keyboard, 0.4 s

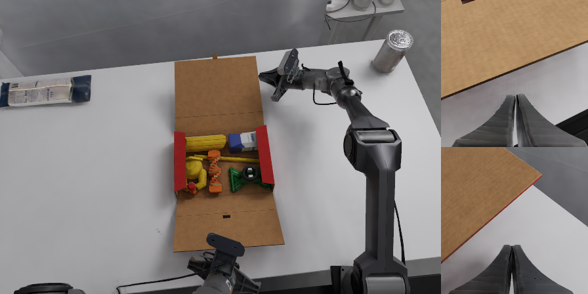R 108 823 630, -81 41 42, 45 -2 89, 0. L -1 818 91, 19 87 46, 94 -2 -34, 0. Camera 875, -3 90 43, 100 3 0

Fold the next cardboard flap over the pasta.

L> a2 f5 w16 i1 e1 j1
